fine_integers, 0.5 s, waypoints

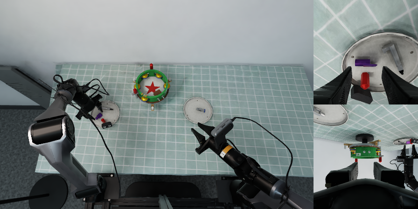R 223 -109 169, 69 59 -40, -65 76 0, 29. L 322 354 38, -14 -19 -97, 79 -61 0, 45. Camera 36 50 851, 39 1 -92, 2 -100 0
22279,-10898,16877,-7034,18889,4523,2916,32247,35448,3820,27047,13345,-3198,4521

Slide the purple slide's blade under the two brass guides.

22259,-10892,16874,-7033,18890,4523,3000,31854,35259,1241,27087,13527,-2991,4630
